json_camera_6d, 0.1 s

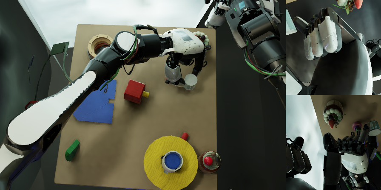R 178 -228 850, -65 17 74, 4 98 -19, 49, tips 42 110 67, 46 37 74, 22 75 5, 35 74 -9, 46 75 -28. L 125 -46 870, 50 84 22, 80 -54 25, 30, tips 39 -101 72, 39 -45 74, 22 -73 14, 36 -74 -2, 50 -73 -16. Camera 870, 3 -31 -95
{"right": {"position": [0.178, -0.228, 0.850], "rotation": [0.763, 0.094, 0.639, 0.040, 0.980, -0.193], "gripper": 0.049, "thumb": [0.042, 0.110, 0.067], "index": [0.046, 0.037, 0.074], "middle": [0.022, 0.075, 0.005], "ring": [0.035, 0.074, -0.009], "little": [0.046, 0.075, -0.028]}, "left": {"position": [0.125, -0.046, 0.870], "rotation": [-0.332, -0.055, 0.942, 0.802, -0.542, 0.251], "gripper": 0.030, "thumb": [0.039, -0.101, 0.072], "index": [0.039, -0.045, 0.074], "middle": [0.022, -0.073, 0.014], "ring": [0.036, -0.074, -0.002], "little": [0.050, -0.073, -0.016]}}

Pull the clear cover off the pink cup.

{"right": {"position": [0.182, -0.240, 0.845], "rotation": [0.727, 0.189, 0.660, -0.048, 0.973, -0.225], "gripper": 0.055, "thumb": [0.042, 0.110, 0.067], "index": [0.046, 0.037, 0.074], "middle": [0.022, 0.075, 0.005], "ring": [0.035, 0.074, -0.009], "little": [0.046, 0.075, -0.028]}, "left": {"position": [0.139, -0.032, 0.889], "rotation": [-0.339, -0.047, 0.940, 0.802, -0.536, 0.262], "gripper": 0.000, "thumb": [0.039, -0.101, 0.072], "index": [0.039, -0.045, 0.075], "middle": [0.022, -0.073, 0.014], "ring": [0.036, -0.074, -0.002], "little": [0.050, -0.073, -0.016]}}
